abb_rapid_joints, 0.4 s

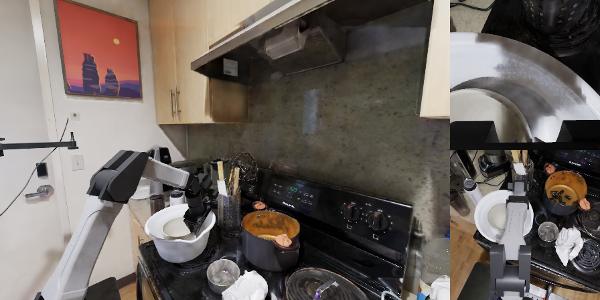R joints 12 120 92 -37 -10 0, 444 123 93, 37 26 -89, 27 -95 -16, 22. Camera 29 -444 530, 72 68 -14, 68 -73 -1
MoveAbsJ [11.7,120.1,92.0,-36.7,-10.3,-0.1], vmax, fine, tool0;
g_MoveTo 21.5;

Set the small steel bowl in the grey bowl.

MoveAbsJ [11.1,115.1,104.2,-55.5,-9.6,0.1], vmax, fine, tool0;
g_MoveTo 22.4;
